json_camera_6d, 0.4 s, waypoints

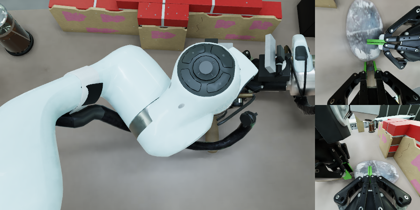R 145 -72 652, -91 -3 40, 15 -95 27, 0. L 133 3 637, 21 14 97, 98 -1 -21, 23. Camera 650, -1 -27 -96
{"right": {"position": [0.145, -0.072, 0.652], "rotation": [-0.375, -0.310, -0.874, 0.150, -0.950, 0.273], "gripper": 0.000}, "left": {"position": [0.133, 0.003, 0.637], "rotation": [0.018, -0.990, 0.140, 0.977, -0.012, -0.214], "gripper": 0.023}}

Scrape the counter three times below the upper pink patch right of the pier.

{"right": {"position": [0.148, -0.079, 0.662], "rotation": [-0.387, -0.315, -0.867, 0.141, -0.949, 0.282], "gripper": 0.000}, "left": {"position": [0.132, -0.012, 0.641], "rotation": [0.010, -0.991, 0.134, 0.978, -0.017, -0.206], "gripper": 0.000}}
